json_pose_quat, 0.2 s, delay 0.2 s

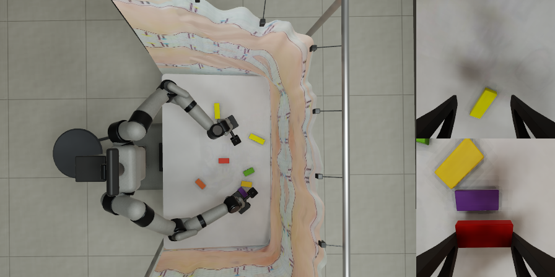R 526 -196 59, 12 8 -99, 65 -76 1, 57. L 450 195 107, 0 0 -100, -86 -50 0, 59. Camera 373 119 1991, -1 1 -100, 100 0 -1
{"right": {"position": [0.526, -0.196, 0.059], "rotation": [0.018, -0.936, -0.346, -0.069], "gripper": 0.057}, "left": {"position": [0.450, 0.195, 0.107], "rotation": [0.002, 0.867, -0.498, -0.002], "gripper": 0.059}}

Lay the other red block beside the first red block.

{"right": {"position": [0.521, -0.196, 0.058], "rotation": [0.018, -0.937, -0.345, -0.058], "gripper": 0.016}}
